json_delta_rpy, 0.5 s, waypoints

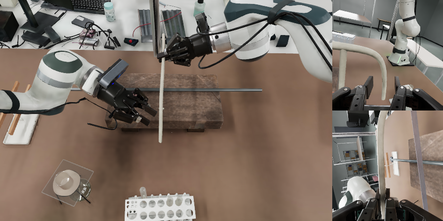R 596 -25 349, -4 92 -39, -9 -40 -91, 12. L 384 10 301, -45 -85 -27, -89 38 27, 42. Camera -11 -29 932, 55 -2 -83, 1 -100 2

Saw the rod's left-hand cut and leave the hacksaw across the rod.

{"right": {"position": {"x": 0.1, "y": 0.1, "z": 0.1}, "rotation": {"roll": 0.1, "pitch": 0.0, "yaw": 0.0}, "grip": 0.00}, "left": {"position": {"x": -14.0, "y": -21.6, "z": -20.5}, "rotation": {"roll": 1.2, "pitch": -2.7, "yaw": -0.4}, "grip": 0.47}}
